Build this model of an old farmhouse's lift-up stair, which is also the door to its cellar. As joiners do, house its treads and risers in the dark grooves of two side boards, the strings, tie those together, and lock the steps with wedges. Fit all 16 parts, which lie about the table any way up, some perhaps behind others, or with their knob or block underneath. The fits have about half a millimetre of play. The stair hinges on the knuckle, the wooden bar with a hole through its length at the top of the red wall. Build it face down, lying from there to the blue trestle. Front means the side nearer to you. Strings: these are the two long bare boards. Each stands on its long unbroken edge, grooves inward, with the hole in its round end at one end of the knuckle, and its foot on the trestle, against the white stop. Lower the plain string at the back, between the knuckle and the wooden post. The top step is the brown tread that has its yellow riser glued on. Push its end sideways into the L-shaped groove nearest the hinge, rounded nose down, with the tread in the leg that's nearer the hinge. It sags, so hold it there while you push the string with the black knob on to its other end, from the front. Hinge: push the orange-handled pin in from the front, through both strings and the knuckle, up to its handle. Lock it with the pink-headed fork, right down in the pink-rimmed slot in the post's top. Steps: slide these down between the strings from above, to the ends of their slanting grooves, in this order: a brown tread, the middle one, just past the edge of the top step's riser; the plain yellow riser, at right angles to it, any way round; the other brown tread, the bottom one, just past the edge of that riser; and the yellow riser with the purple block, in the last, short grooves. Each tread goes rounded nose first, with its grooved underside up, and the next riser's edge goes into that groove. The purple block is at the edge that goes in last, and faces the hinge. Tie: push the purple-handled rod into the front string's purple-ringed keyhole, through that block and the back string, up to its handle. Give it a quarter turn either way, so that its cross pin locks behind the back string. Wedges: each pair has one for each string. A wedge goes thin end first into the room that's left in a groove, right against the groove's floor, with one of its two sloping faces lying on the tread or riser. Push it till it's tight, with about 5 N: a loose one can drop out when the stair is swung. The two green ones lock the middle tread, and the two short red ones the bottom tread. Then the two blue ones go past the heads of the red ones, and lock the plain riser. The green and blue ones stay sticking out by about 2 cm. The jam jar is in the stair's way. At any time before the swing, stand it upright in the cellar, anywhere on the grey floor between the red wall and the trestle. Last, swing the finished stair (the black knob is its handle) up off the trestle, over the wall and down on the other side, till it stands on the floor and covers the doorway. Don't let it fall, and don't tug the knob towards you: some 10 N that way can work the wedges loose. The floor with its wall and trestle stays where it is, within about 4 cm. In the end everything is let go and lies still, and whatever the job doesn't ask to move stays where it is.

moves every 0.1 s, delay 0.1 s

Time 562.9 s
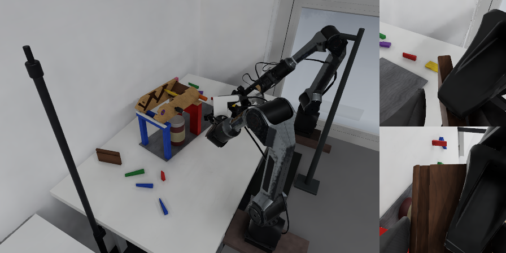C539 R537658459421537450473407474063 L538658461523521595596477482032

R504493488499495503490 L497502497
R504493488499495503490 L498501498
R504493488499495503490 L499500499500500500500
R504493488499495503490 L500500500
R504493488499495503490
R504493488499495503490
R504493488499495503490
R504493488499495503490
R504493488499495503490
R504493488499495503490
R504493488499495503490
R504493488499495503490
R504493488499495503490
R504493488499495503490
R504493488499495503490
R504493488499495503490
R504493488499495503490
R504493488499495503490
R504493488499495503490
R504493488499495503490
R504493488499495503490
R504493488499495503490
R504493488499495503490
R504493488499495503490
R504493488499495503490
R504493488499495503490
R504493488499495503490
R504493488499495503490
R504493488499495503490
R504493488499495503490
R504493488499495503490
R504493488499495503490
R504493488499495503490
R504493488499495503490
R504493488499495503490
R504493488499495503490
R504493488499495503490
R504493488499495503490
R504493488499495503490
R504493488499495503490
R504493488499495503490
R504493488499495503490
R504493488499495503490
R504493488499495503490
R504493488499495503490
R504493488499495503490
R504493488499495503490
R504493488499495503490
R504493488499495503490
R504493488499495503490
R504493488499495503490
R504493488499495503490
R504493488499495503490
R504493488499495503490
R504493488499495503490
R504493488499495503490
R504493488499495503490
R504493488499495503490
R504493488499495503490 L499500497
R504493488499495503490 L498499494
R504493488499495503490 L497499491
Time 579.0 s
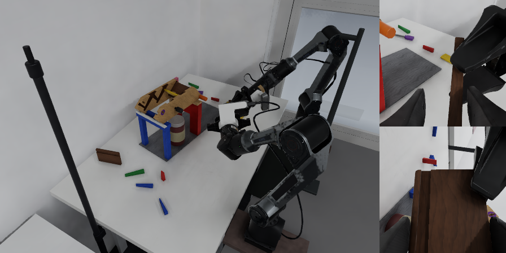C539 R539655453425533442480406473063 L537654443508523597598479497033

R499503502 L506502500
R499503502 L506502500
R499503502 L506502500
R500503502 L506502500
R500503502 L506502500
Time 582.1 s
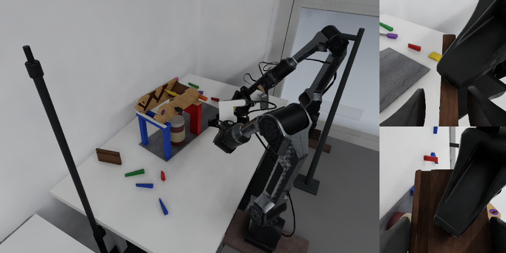C539 R539655454425534443479406473063 L540659453517525595597480488033

L500493502
L500493502
L500493502
L500493502
L500492502
L500493502
L500494501
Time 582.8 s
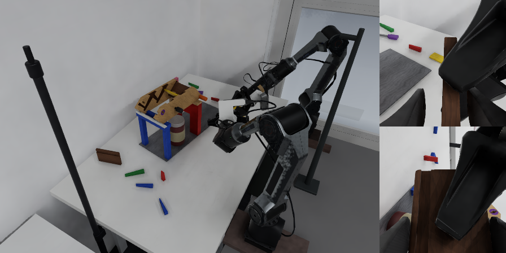C539 R539655454425534443479406473063 L540658453517524596597480488033

L501495501
L501495501
L500495501
L500495501
L500496501
L500496500
L500496500
L500496500
L500496500
L500496500
L500494500503500501500
L500493501504500502500
L501493500503500501467
L502494500502500500467
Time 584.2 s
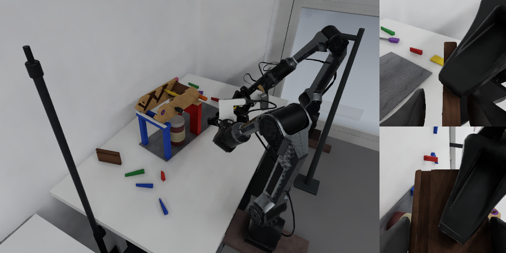C539 R539655454425534443479406473063 L539657454516523596598482488019

L502496500502500500482
L500496499501499499491
L500496499501499499491
L500496499501499498491
L500496499
L500496499
L500496499
L500496499
L500496499
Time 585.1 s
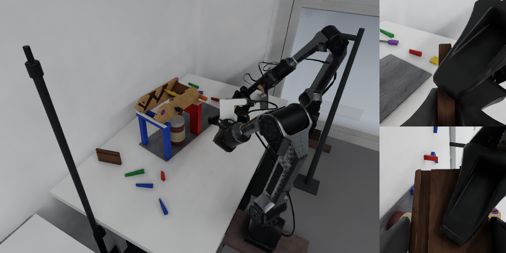C539 R539655454424533444479406473063 L540657454517523596598484487010

L500497500
L500497500
L499497500
L499498500
L499498500
L499497500
L499497500
L500497500
L500497500
L499498500
R500501501500500500514 L499497500
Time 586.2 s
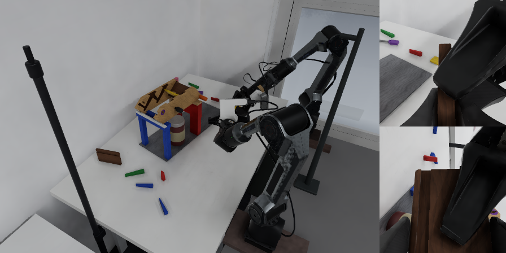C539 R539655453425533443479406473063 L540657454516523596598484487010

R500501501500500500513 L499497500
R500500500500500500511 L499497501
L500500500
hold
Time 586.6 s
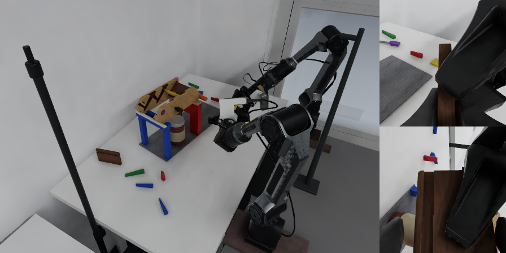C539 R539655453425533443479406473074 L540656454516522596598482488010

hold
R504499503
R508498506
R511496508
R513495510
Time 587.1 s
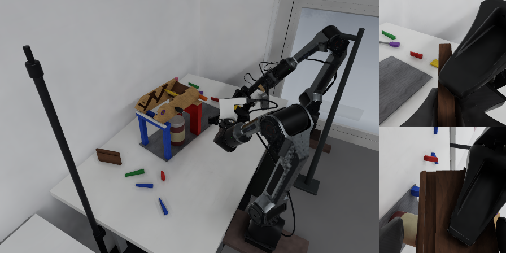C539 R540655454425533443479406472074 L540656454516521596598481488010

R514495511
R514495511
R513495509
R509495505
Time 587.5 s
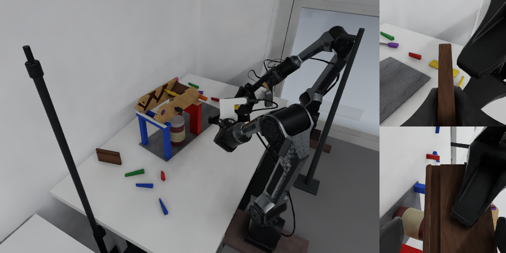C539 R544654458425534444479406472075 L540656454516521596597481487010

R507495504
R506496505
R507496506
R507496507
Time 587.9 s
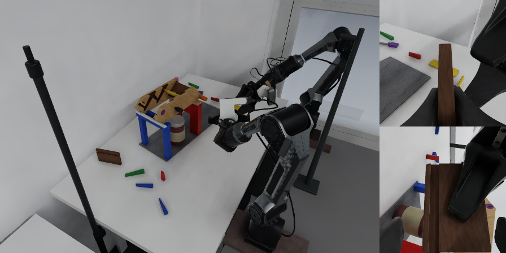C539 R546653459425534443480406472075 L540656454517521596597482487010

R508496507
R505497505
R503499503
R501500502
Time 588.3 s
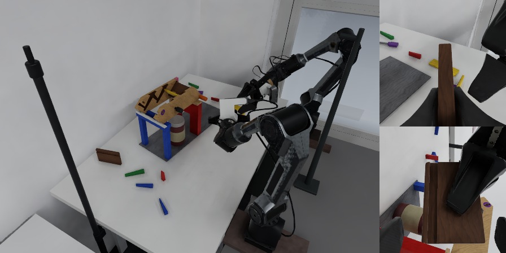C539 R548652460425533443480406471075 L540656454517521596597482487010

R500500502
R500499503
R499499503
R499500503
R499500502
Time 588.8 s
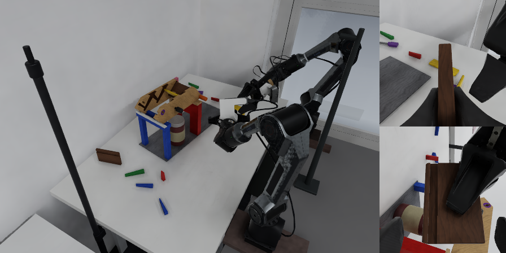C539 R549652460425533443480406472075 L540656454517521596597482487010

R499499502
R499500502
R499500502
R499500502
R499500502
R499499503
R492495508499506500460 L499504498499501505491
R484491513499510501460 L498509495498501510491
R475486520499516502472 L496515491497501516492
R469481525499519503492 L495519488496501520492
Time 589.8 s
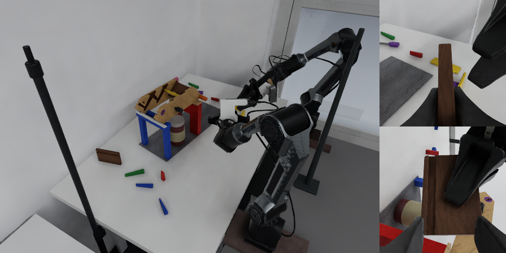C539 R547651462422533446478406473037 L540657453516523596598488486010

R467480528499522503500 L495520486495502522492
R467479530498523502500 L495520485495503523492
R470483529497523499500 L496519484495504524491
R474485528495523497500 L496519484495504524492
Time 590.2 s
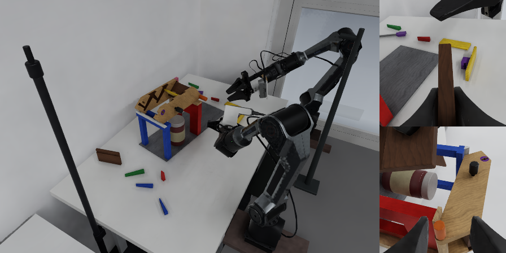C539 R536644471410530468475405482033 L537665448513532594598513482010

R479491524494522493500 L496518484494505523492
R483495520493520491500 L496518484494505523492
R489499513492517489500 L497516485494505520491
R493502507491515488500 L497515486495504518492
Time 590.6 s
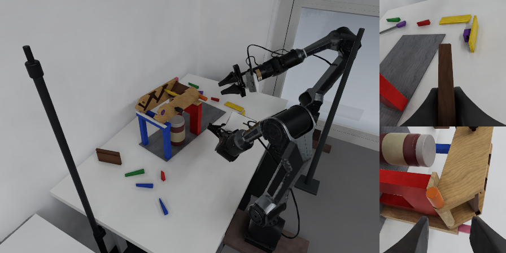C539 R531643478408537487463407497033 L535671443510541591590535475010

R497504500490513486500 L498510491497503511491
R500505496490511486500 L499505495498501505492
R503505493491509487500 L499502497
R504503492493503488500 L500501498
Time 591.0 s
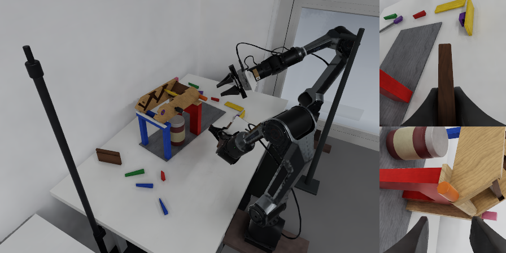C539 R531646477412548495452413513033 L534673441508543590586543472010

R506505486493500487500 L500501498
R510506476491497485500 L500501498
R513506469489497484500 L500501498
R516504465490496484500 L500502498
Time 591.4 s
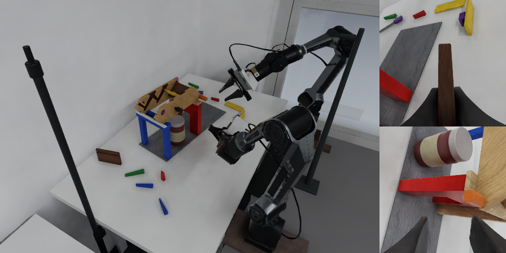C539 R535649472422562490438426526033 L534673441508543590586543471010

R518503463490495484500 L500502499
R520502462490493484500
R521501462490492485500
R516500472493494490500
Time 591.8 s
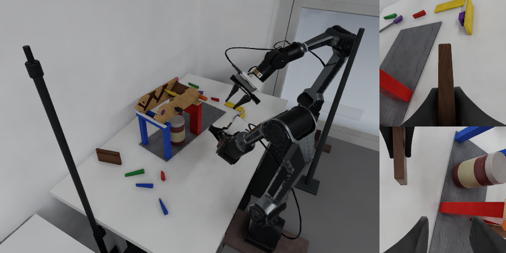C539 R542651458437574476423446533033 L534673441508543590586543471010

R513501475495494492500
R510502478496494493500
R509502478496494493500
R506501485498495495500
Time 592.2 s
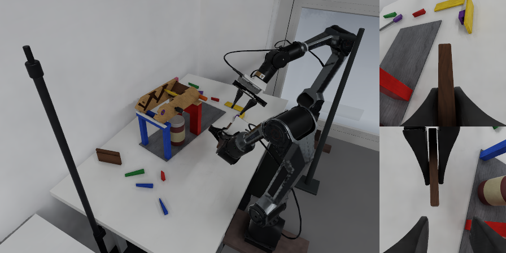C539 R546652450446577467417456533033 L534673440508544590586543471010

R501504490500496498500
R497506494502497499500
R495507495502497500500
R494506496
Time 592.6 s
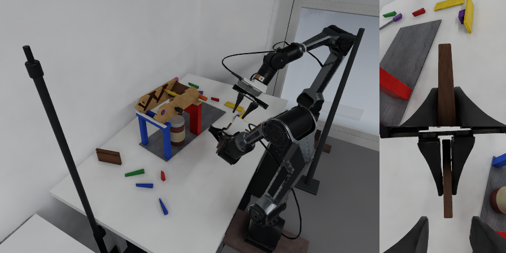C539 R547654448449579465415459532033 L534673440508544589586543472010

R494503497
R495504497
R495505496
R495506496
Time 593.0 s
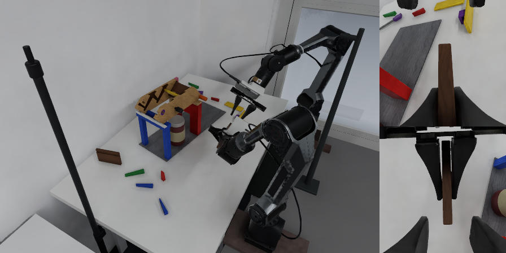C539 R545656447449578465415459532033 L534673440508544589586542472010

R497504498
R499502499
hold
hold
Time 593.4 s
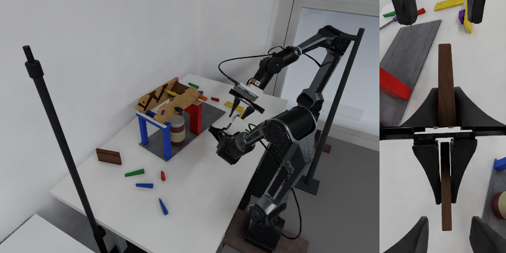C539 R544657446449578464415458532033 L534673440508544589586543472010

hold
hold
hold
hold
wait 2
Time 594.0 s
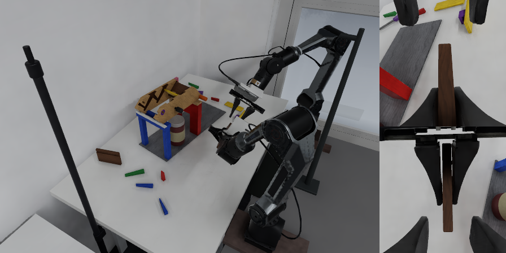C539 R544657446449578464415458531033 L534673440508544589586543472010

hold
hold
hold
hold
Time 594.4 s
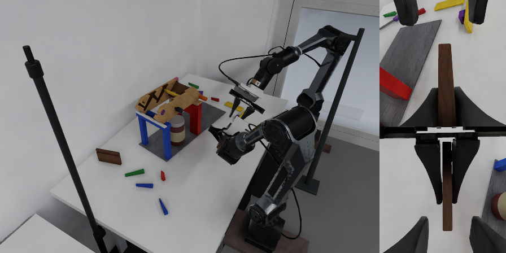C539 R544657446449578465415458530033 L534673440508544589586543472010

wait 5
R496505497
R492511494
R493510495
R492511495
R492510494
R492510494
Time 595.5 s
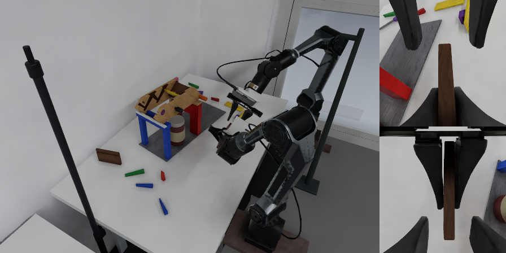C539 R542661445449579465414457529033 L534673440508544589586543472010

R494507495
R495506496
R495505496
R495505497
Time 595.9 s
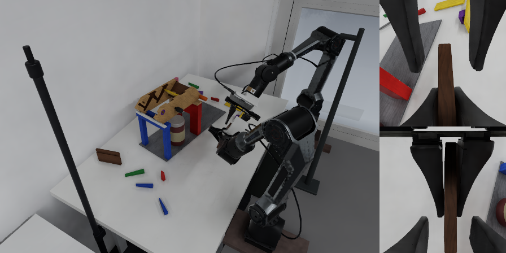C539 R540664443449579465414457529033 L534673440508544589586543472010

R495505496
R494505496
R495504496
R496501497
